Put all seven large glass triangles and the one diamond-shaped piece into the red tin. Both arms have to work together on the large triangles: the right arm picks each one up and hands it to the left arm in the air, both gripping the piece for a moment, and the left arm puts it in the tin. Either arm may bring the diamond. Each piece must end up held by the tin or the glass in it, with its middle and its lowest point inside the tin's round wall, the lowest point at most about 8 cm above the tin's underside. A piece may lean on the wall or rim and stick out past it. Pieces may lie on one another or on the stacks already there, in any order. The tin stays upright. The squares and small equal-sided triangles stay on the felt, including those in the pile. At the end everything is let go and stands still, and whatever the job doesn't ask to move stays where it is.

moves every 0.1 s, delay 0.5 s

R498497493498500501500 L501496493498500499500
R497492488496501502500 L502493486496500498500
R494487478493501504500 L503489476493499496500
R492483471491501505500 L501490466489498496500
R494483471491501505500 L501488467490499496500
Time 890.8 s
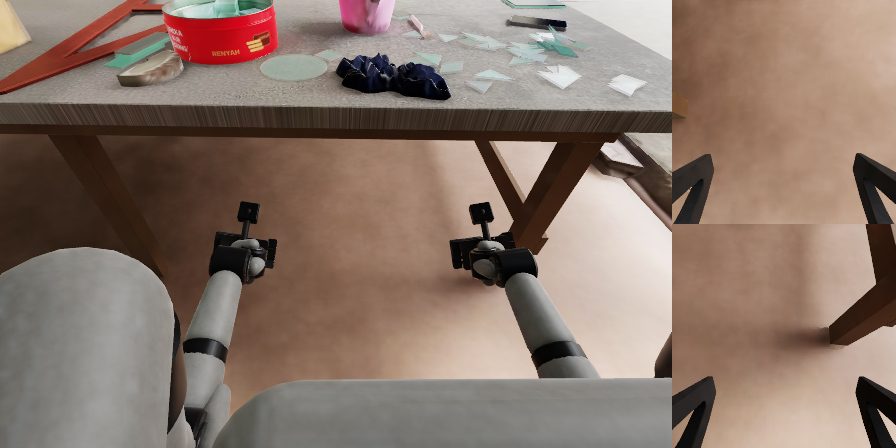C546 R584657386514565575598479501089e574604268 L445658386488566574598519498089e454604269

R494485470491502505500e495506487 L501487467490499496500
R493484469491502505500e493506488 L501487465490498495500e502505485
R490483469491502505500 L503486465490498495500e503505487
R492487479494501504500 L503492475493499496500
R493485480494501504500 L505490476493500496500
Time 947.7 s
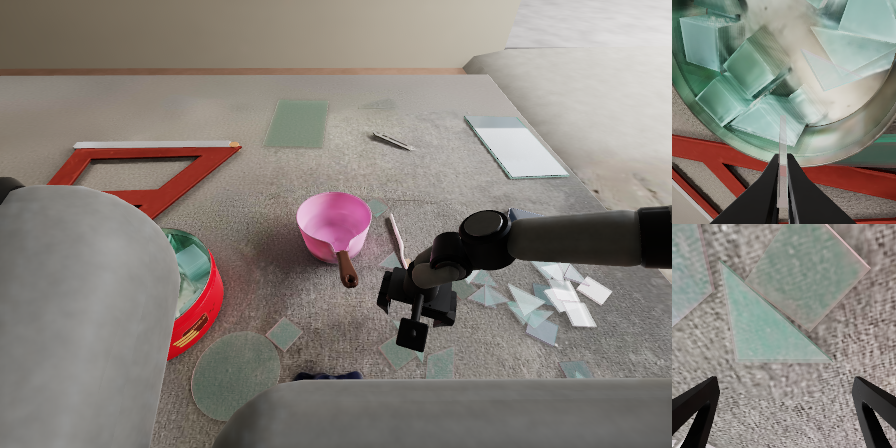C545 R531642330501600500405501531084e595540292 L391605334511593535449535422004e407507253

R500504499 L500509499
R500506498 L500519499
R500508497 L500531499
R499507498 L499536499
R499506499 L500534499
R500505499 L500534500
R500504500 L499535502
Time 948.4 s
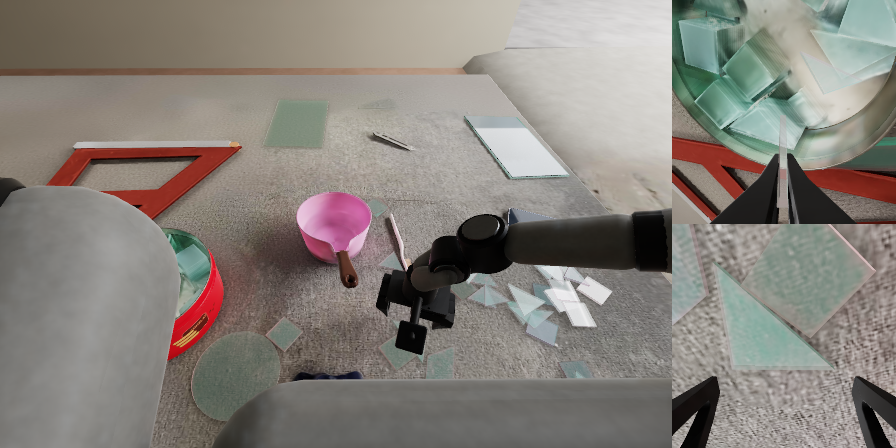C545 R531644330501600500405501531084e595542292 L392607333511593534449535421004e406508254

R501503501 L499527501
L501521499
L499516501
R500501501501501500495 L497512503
R500501501501501500495 L499510501
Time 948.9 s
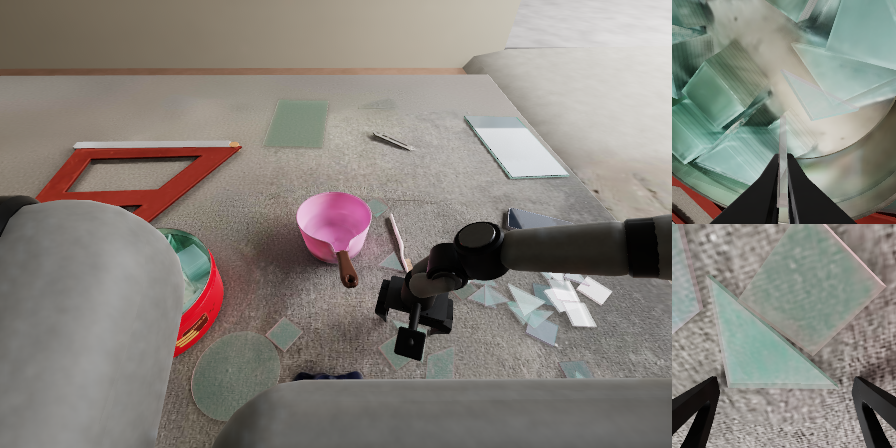C545 R531646329501600499405501530084e594543292 L392624333511594534449534421004e404518257

R501500500501501499490 L497503499501500500524
R502500500500501499490 L496498498501500501524
R502500499500500499490 L494495494501500501516
R501500498500500500490 L491492490
R501497498500500500490 L491482489
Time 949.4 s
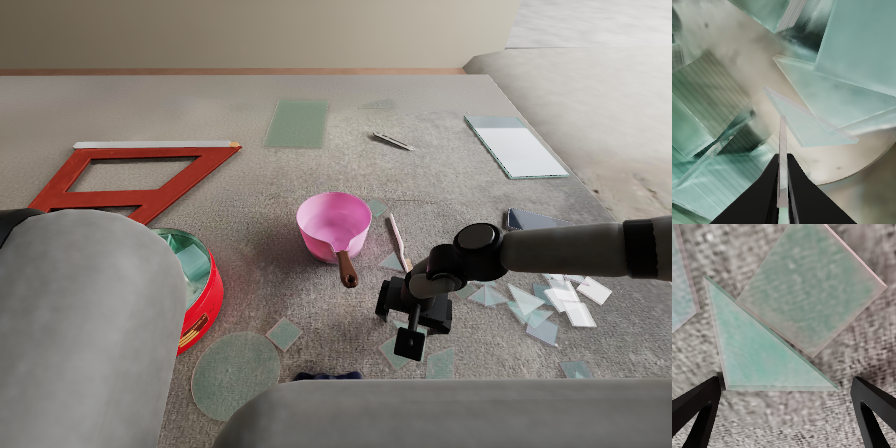C545 R530647329500600500405500531081e594544292 L392633333511594533449534421004e403526259

R501493498500500499490 L492472492
R500487499499501500495 L496463497
R500482499498502501495 L498459500
R500480502498503502495 L500462499
R496474504495507505505 L510462498500503499500
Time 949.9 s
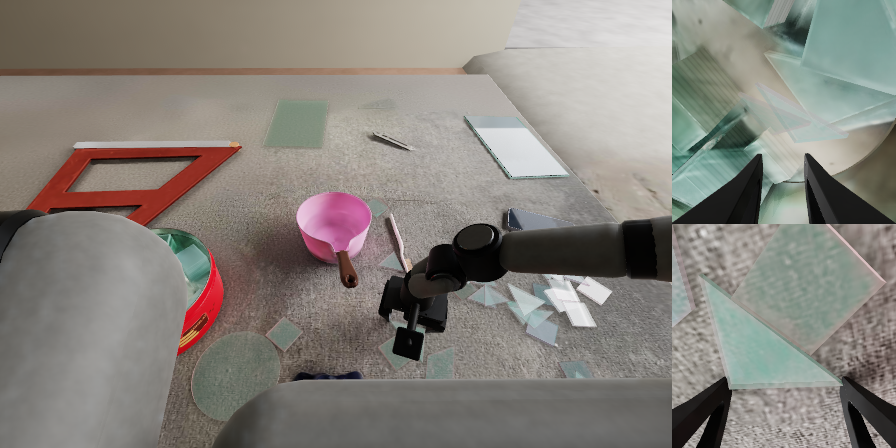C545 R530647330501600501405500531069e594544292 L390632331511593534449535421026e403524258

R493469503492510508500 L521461497500505498500
R492470503493510508500 L529468498500507498500
R494475502493509506500 L529476498500507499500
R494478500493508506500 L532483496500507498500
R493478502494508507500 L533485496500507497500
